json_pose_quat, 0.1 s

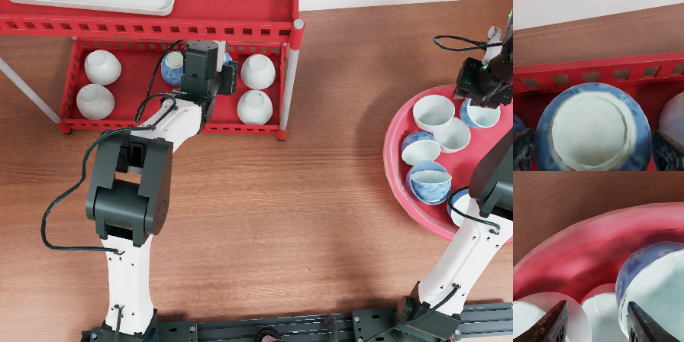R 442 -430 110, 15 2 -99, -40 -91 -8, 37. L 580 93 68, 78 -15 -61, -20 -98 -2, 69. Camera 33 38 899, 33 -2 -95, -6 -100 0
{"right": {"position": [0.442, -0.430, 0.110], "rotation": [0.025, -0.975, 0.208, -0.071], "gripper": 0.037}, "left": {"position": [0.580, 0.093, 0.068], "rotation": [0.037, 0.891, -0.095, 0.443], "gripper": 0.069}}

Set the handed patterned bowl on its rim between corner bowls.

{"right": {"position": [0.434, -0.442, 0.101], "rotation": [0.022, -0.973, 0.219, -0.065], "gripper": 0.036}, "left": {"position": [0.575, 0.095, 0.059], "rotation": [0.036, 0.894, -0.096, 0.435], "gripper": 0.029}}
